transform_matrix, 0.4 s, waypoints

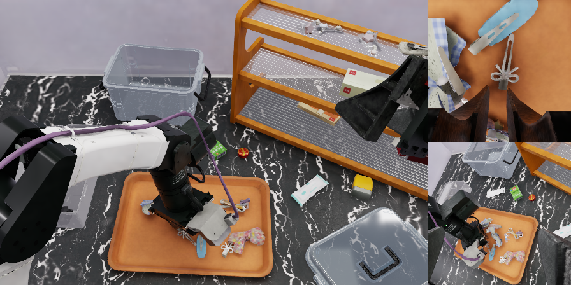R 261 -205 362, 88 43 -21, 28 -82 -49, 92. L 290 68 18, -14 -20 -97, -79 61 -1, 15. Camera -115 -3 734, 65 0 -76, 1 -100 0
right matrix: 0.387 0.281 0.878 0.261 -0.373 -0.823 0.428 -0.205 0.843 -0.493 -0.214 0.362; gripper: 0.092
left matrix: -0.594 -0.792 -0.138 0.290 -0.767 0.610 -0.200 0.068 0.242 -0.013 -0.970 0.018; gripper: 0.015

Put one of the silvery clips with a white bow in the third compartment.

right matrix: 0.386 0.282 0.878 0.261 -0.373 -0.823 0.428 -0.205 0.844 -0.493 -0.212 0.362
left matrix: -0.640 -0.745 -0.189 0.283 -0.716 0.667 -0.207 0.066 0.281 0.003 -0.960 0.034; gripper: 0.022
